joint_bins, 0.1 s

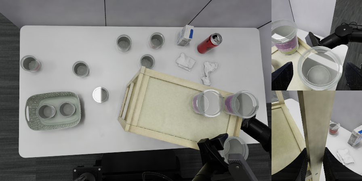R joints -1 69 -43 75 42 -96, 321 -168 274, 63 65 -42, 72 -69 0, 21. L joints -68 92 -122 4 67 1, 191 -87 488, 36 -76 -54, -90 -44 2, 78. Camera 307 189 935, 8 -11 -99, -2 -99 11

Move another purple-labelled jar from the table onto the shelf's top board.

128 128 128 128 128 128 41 142 114 142 115 126 119 202
